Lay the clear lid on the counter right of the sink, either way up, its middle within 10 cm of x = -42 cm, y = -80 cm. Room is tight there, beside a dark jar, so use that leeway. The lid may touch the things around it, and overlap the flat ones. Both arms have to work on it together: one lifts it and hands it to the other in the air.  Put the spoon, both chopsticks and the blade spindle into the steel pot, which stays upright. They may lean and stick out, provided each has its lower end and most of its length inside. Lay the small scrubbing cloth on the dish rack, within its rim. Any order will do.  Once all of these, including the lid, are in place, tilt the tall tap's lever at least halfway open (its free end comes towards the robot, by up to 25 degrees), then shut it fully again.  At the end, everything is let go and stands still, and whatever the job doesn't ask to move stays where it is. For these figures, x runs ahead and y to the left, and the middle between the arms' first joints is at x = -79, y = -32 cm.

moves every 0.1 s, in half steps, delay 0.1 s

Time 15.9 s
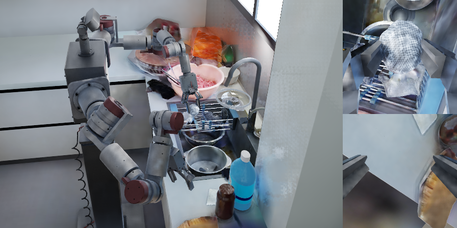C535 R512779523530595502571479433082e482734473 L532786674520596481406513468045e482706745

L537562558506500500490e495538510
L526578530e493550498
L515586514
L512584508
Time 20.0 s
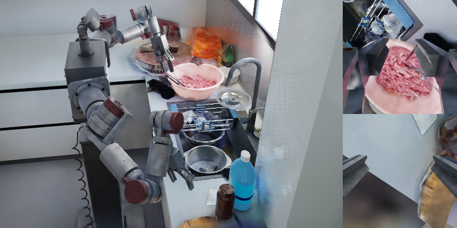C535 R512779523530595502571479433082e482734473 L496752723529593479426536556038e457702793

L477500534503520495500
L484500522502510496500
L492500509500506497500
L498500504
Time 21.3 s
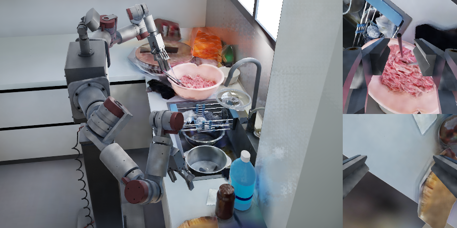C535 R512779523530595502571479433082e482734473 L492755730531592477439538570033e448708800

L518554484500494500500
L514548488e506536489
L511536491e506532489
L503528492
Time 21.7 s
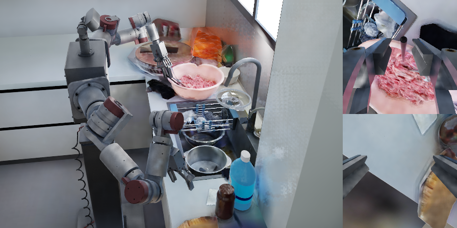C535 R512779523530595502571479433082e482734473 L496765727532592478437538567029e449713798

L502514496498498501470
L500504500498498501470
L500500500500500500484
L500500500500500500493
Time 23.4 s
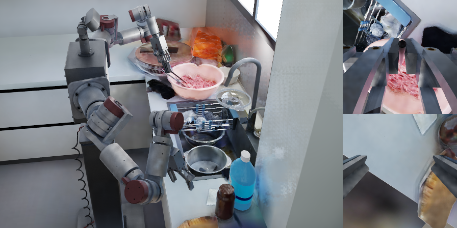C535 R512779523530595502571479433082e482734473 L496750724531593479435537566007e459707790

L543438406494504500493
L538474389494504500493
L532498379493502498493
L529512379493502501493
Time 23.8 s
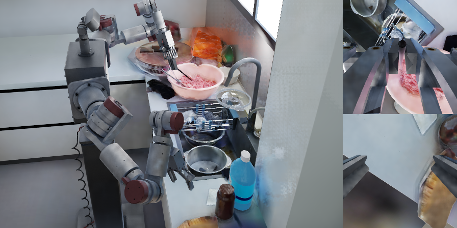C535 R512779523530595502571479433082e482734473 L505740704531592474436540565007e473699775

L529516379493504501493
L530526380493504501493
L530534383493504504493
L529544387493502504493e519530419
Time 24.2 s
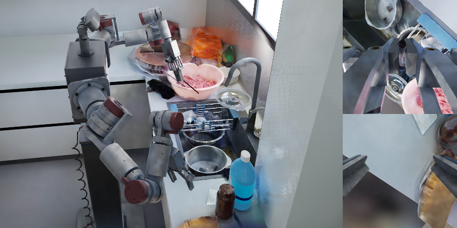C535 R512779523530595502571479433082e482734473 L512744679530590468436543564007e480700758

L528550390493502501493e514536422
L527560394494502502493
L528566398494502502493
L526570400494502502493
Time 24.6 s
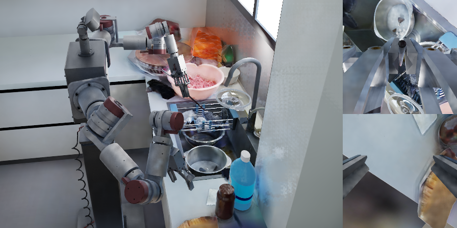C535 R512779523530595502571479433082e482734473 L519755656528589464436546561007e483706743

L528572401494502502493
L528572401493502501493
L525572401493502501493
L524576407494502502493
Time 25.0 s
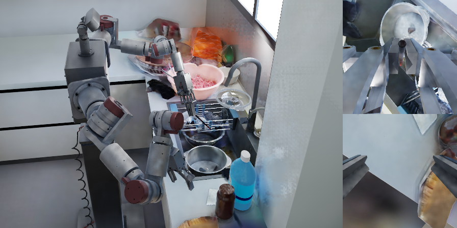C535 R512779523530595502571479433082e482734473 L526770635527587459436548560007e481713729

L524578412494500502493
L513586430
L506596449497500503493
L502600472
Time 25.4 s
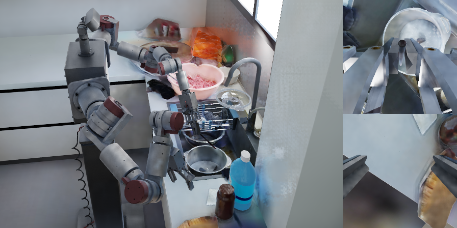C535 R512779523530595502571479433082e482734473 L532788619527586456436550558007e477719714

L497600487
L496596495e481530485
L495594497e481526482
L497572500
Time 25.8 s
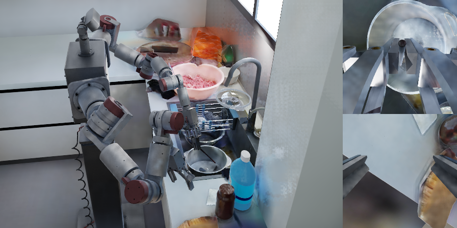C535 R512779523530595502571479433082e482734473 L532808617526586455436550558007e472726709

L494554500
L496538498
L496528498
L497514497500500500517
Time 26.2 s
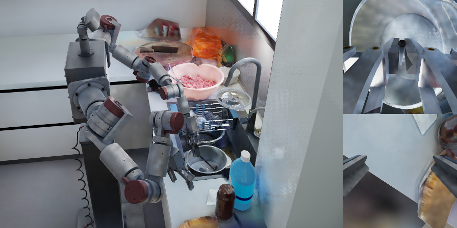C535 R512779523530595502571479433082e482734473 L532819617526586455436550558007e469730705

L499504498500500500517
L500500500500500500513
hold
hold
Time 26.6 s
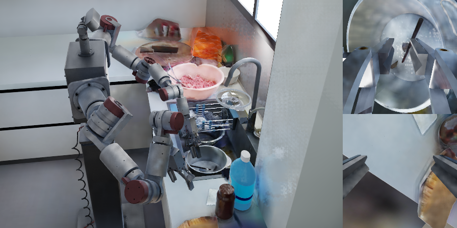C535 R512779523530595502571479433082e482734473 L532820617526586455436550558022e468731704

hold
hold
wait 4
L497490505
L494480511
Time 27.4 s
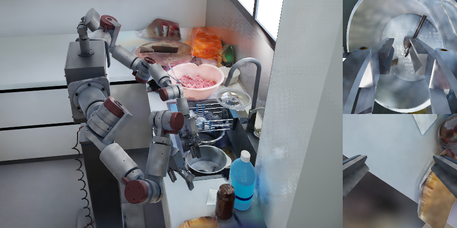C535 R512779523530595502571479433082e482734473 L531820616526586455436550558022e468731705

L493458528
L486438539
L489426560503504497500
L490418573505506496500e538464595
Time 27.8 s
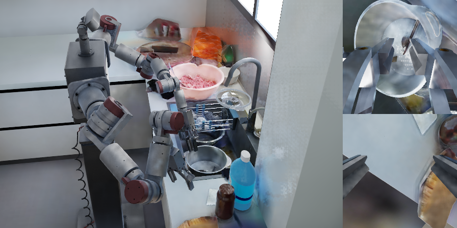C535 R512779523530595502571479433082e482734473 L527810622525586455436549559022e474729718

L492414584505506496500e530458598
L494412593505508493500
L492414594506506495500
L491414596506506495500
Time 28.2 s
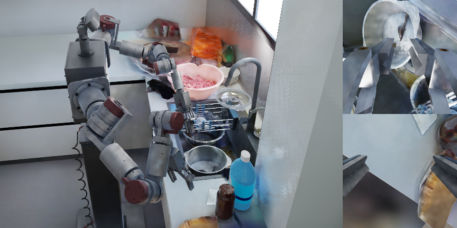C535 R512779523530595502571479433082e482734473 L524794637525586456441549564022e479722735

L490412594505508496500
L490414594505506496500
L487416594506506495500
L484420597506508495500
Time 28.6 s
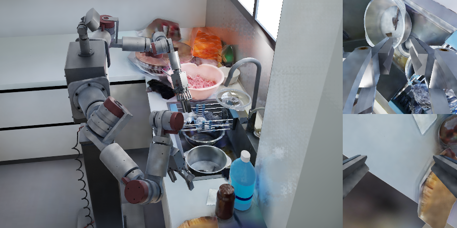C535 R512779523530595502571479433082e482734473 L520774659525588459446548569022e480713754

L481426602506506495500
L476434606506506495500
L472446610506508495500
L467454611505508496500
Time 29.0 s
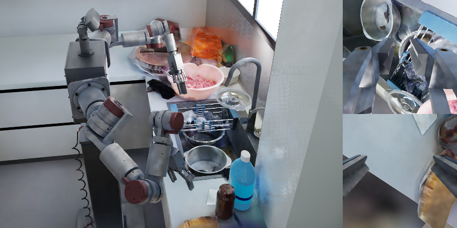C535 R512779523530595502571479433082e482734473 L514759680525589461453546575022e475706770

L463466615505506496500
L458474616506506495500e443510577
L454484617507508496500e434516574
L451492614506508498500
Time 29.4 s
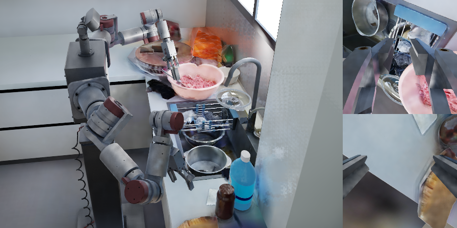C535 R512779523530595502571479433082e482734473 L505752704526589463461544580022e463705787

L451494617506506498500
L451494620507506496500
L453496619506504495500
L450498616505504496500
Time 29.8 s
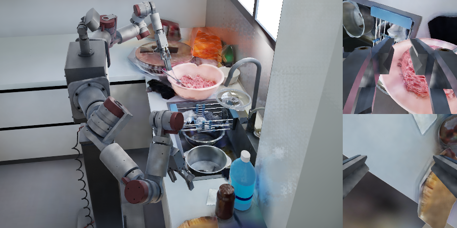C535 R512779523530595502571479433082e482734473 L495750728526590466469541586022e444706801

L458510601503500500508e394502540
L468520584501496502508e399494530
L474522555501498504507
L481516536
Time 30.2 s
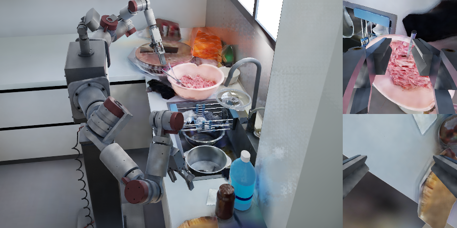C535 R512779523530595502571479433082e482734473 L487752747527591467472540587029e423706810

L493508517
L497504505
hold
hold
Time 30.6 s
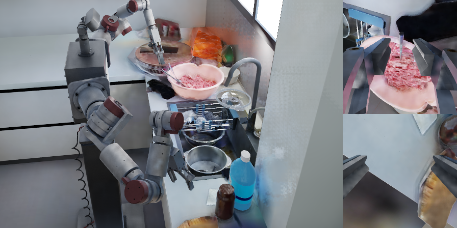C535 R512779523530595502571479433082e482734473 L486753750526591468470539587031e418704811

L503508497
L505518493500502500500
L509536486500504500500
L513552481
L510554481500502500496
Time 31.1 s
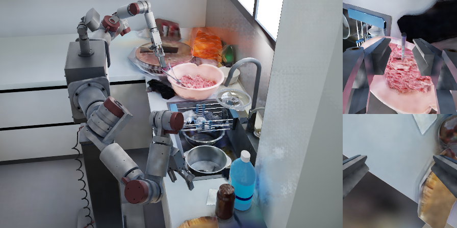C535 R512779523530595502571479433082e482734473 L488758748526591467472540587031e417703811

L508546485
L505534490
L505524493
L502512496501502502471e509510498
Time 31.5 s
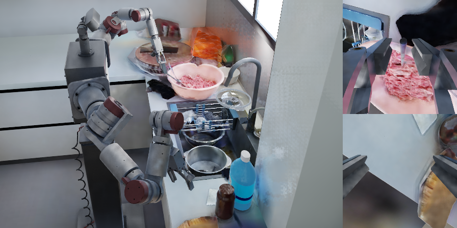C535 R512779523530595502571479433082e482734473 L490767745526591467473540588028e417703811

L499504498500502500471e507510499
L500500497500500500486
L497504500500500503493
L502500499500500500493e497494500
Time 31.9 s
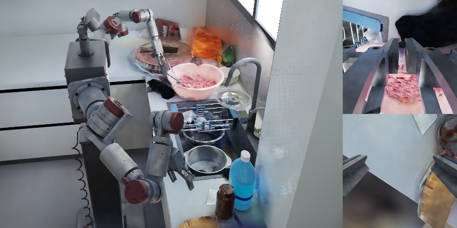C535 R512779523530595502571479433082e482734473 L489768745525591467473540588007e418705811

L500500500500500500493
hold
hold
hold
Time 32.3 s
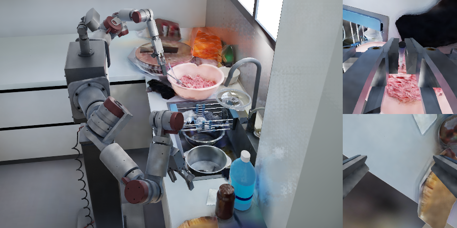C535 R512779523530595502571479433082e482734473 L490768745525591467473540588007e418704811

hold
hold
hold
hold
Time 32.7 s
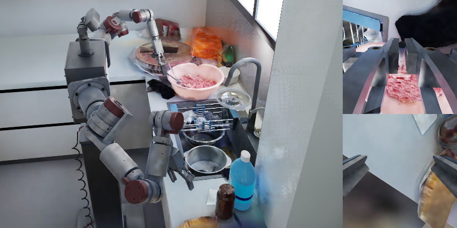C535 R512779523530595502571479433082e482734473 L490768745525591467473539588007e418704811

L494490500
L487478501
L489450496
L492426494
L517400477
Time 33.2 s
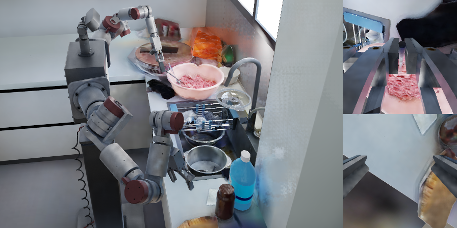C535 R512779523530595502571479433082e482734473 L487763745524591467473539588007e419705810

L539386466
L550406427496502495493
L549434395495498497493
L543470382497496500493
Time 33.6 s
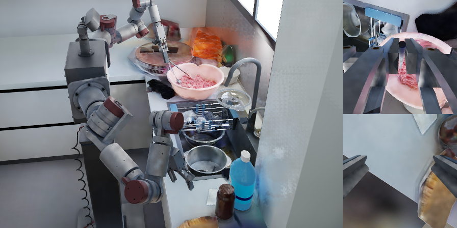C535 R512779523530595502571479433082e482734473 L493744737525591466470540587007e443706803

L538494376496496501493e597490423
L534502375496496501493e586496419
L534506375495494504493
L534506375494496502493
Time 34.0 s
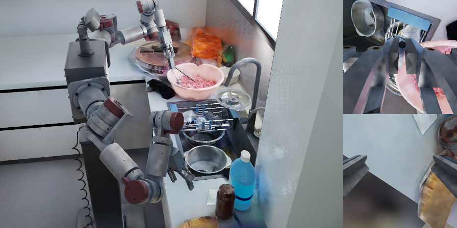C535 R512779523530595502571479433082e482734473 L502741709525590464463543582007e465703785

L534508375494496502493
L533516377495494504493
L532522379495492504493
L530534380494492502493
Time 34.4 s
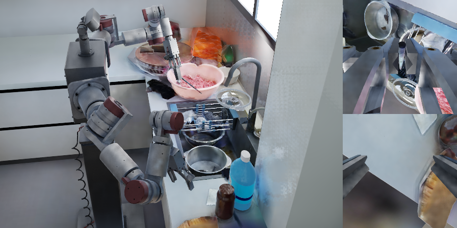C535 R512779523530595502571479433082e482734473 L510744683525589462457545578007e477702767

L530544383494492502493e527524410
L530556389494492505493e520532411
L527562391494492505493
L527568394494492505493
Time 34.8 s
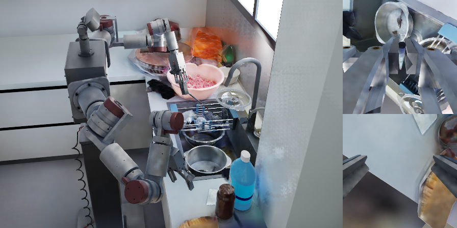C535 R512779523530595502571479433082e482734473 L518753659526588459450548572007e482706749

L525572395494492505493
L527574397494490505493
L527574397494490505493
L524576399494492505493
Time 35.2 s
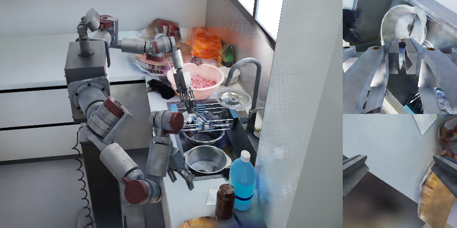C535 R512779523530595502571479433082e482734473 L524766640526587457443549566007e482711734

L521576402494492505493
L515586423495494504493
L509596441497496503493
L502602466
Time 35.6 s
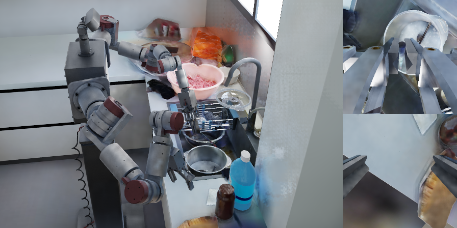C535 R512779523530595502571479433082e482734473 L530783621526586455437550560007e478717717

L495602483
L496602495
L496598498
L494578500e485520486
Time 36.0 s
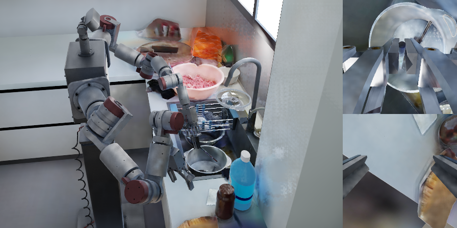C535 R512779523530595502571479433082e482734473 L531804617526586455436550558007e473726710

L493558498e489510488
L500540503
L498528501
L497514497498500501517
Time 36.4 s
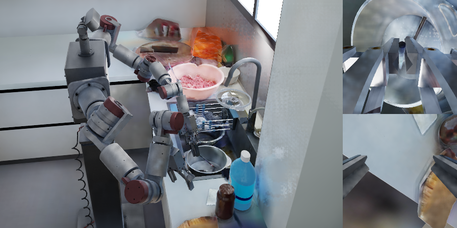C535 R512779523530595502571479433082e482734473 L531818617526586455436550559007e470730707

L499504498500500500517
L499500498500500500513
hold
hold
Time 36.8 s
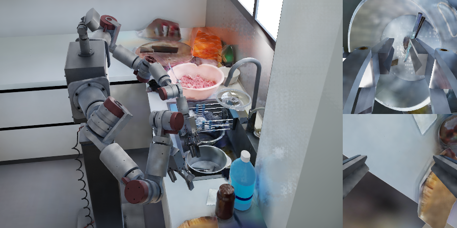C535 R512779523530595502571479433082e482734473 L531819617526586455436550559022e469730706

hold
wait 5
L497490505
L494480511
L491460526
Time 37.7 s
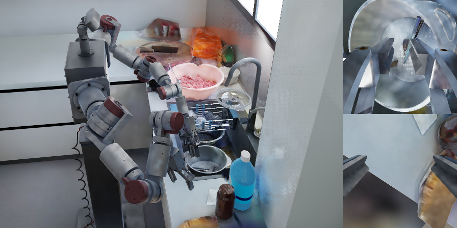C535 R512779523530595502571479433082e482734473 L529818617525586455436550559022e470730709

L488440537
L491426559503492497500
L488418572504486499500
L493418586506482500500e529458576
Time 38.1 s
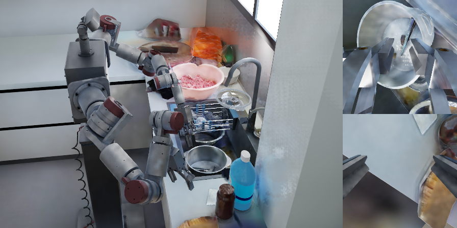C535 R512779523530595502571479433082e482734473 L525805625526586457433549556022e476727722

L493416592506476500500e524454570
L495412595507476499500
L492414594508476501500
L491414593507476502500
